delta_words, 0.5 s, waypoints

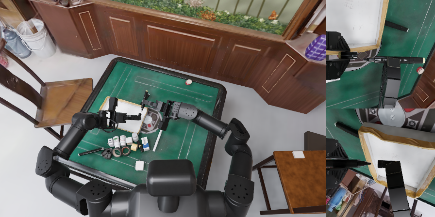R -102 1070 640, -71 49 51, -63 -76 -14, 16. L -144 1107 551, 64 69 33, 76 -52 -38, 15. Camera 1207, 1 87 49, 100 -1 0

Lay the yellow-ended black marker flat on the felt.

R left 2 down 1 near 3 ccw 1 close 16 L left 25 down 13 away 22 tipaway 1 tipleft 6 close 15
